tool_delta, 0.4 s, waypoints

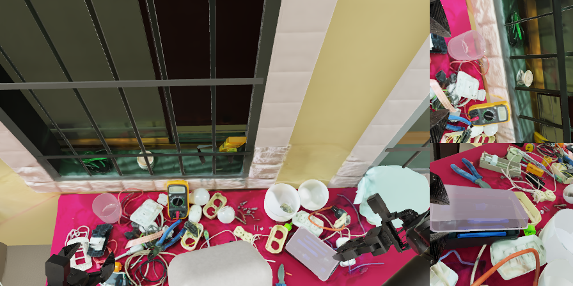R 382 1256 275, -68 73 -11, 54 60 59, 36. L -335 1101 262, 22 56 80, 97 0 -26, 92. Camera 1334, 0 88 47, 100 1 0

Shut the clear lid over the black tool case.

R506502489500500500501
